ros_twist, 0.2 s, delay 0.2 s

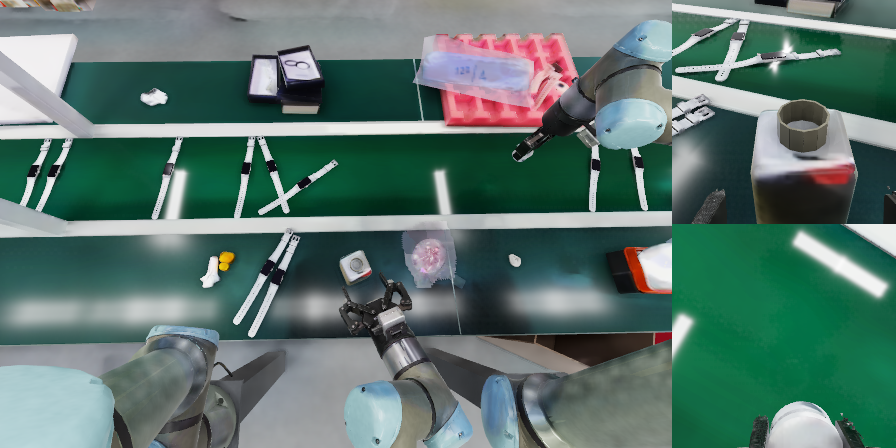R 626 -437 88, 0 0 -100, -52 85 0, 40. L 290 14 70, 79 31 -53, 37 -93 0, 88. Camera 221 80 707, 32 -1 -95, -2 -100 0

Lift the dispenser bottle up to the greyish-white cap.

right_twist: {linear: {x: 0.000, y: 0.000, z: 0.000}, angular: {x: 0.00, y: 0.00, z: 0.00}}
right_gripper: {position: 0.000}
left_twist: {linear: {x: 0.036, y: 0.013, z: -0.023}, angular: {x: 0.00, y: 0.00, z: 0.00}}
left_gripper: {position: 0.088}
